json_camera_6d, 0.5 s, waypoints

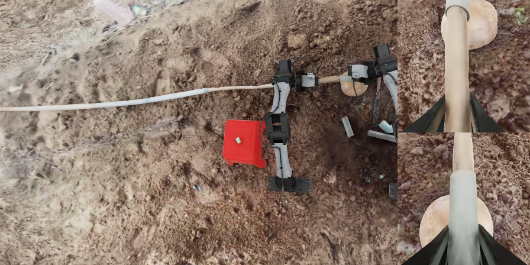R 725 -254 1610, -29 6 95, -1 -100 6, 31. L 564 -249 1696, 94 -7 32, 5 100 5, 24. Camera 1811, -40 -13 -91
{"right": {"position": [0.725, -0.254, 1.610], "rotation": [-0.956, -0.005, -0.293, -0.012, -0.998, 0.056], "gripper": 0.031}, "left": {"position": [0.564, -0.249, 1.696], "rotation": [0.327, 0.033, -0.944, 0.055, 0.997, 0.054], "gripper": 0.024}}

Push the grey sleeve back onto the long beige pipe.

{"right": {"position": [0.695, -0.246, 1.608], "rotation": [-0.910, 0.126, -0.394, -0.105, -0.992, -0.075], "gripper": 0.000}, "left": {"position": [0.580, -0.244, 1.677], "rotation": [0.262, 0.060, -0.963, 0.025, 0.997, 0.069], "gripper": 0.000}}
